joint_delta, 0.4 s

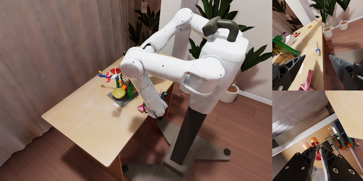R joints 9 -72 -41 -84 -147 37 20, 445 188 310, 10 99 -4, -55 3 -84, 10. L joints -7 -72 86 -122 -38 -22 56, 252 30 54, 33 -77 -54, -89 -8 -45, 74. Camera -54 745 856, 41 -59 -69, -82 -57 0

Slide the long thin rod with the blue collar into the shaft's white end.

R500500500500500500500490 L535505476501453501508501
